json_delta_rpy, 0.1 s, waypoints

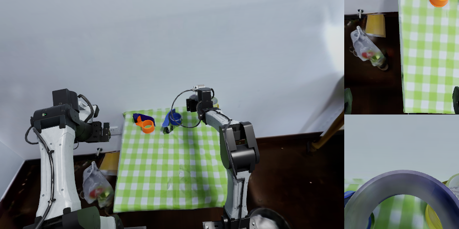R 585 -161 185, 88 7 -46, 8 -100 0, 83. L 282 273 316, 45 1 -89, 1 -100 -1, 97. Camera -121 -11 829, 69 -1 -72, -6 -100 -4

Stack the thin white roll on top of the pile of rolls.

{"right": {"position": {"x": 19.5, "y": -33.9, "z": 5.6}, "rotation": {"roll": 0.0, "pitch": 1.0, "yaw": -2.1}, "grip": 0.81}, "left": {"position": {"x": 0.2, "y": -0.2, "z": 0.2}, "rotation": {"roll": 0.0, "pitch": -0.1, "yaw": -0.1}, "grip": 1.00}}
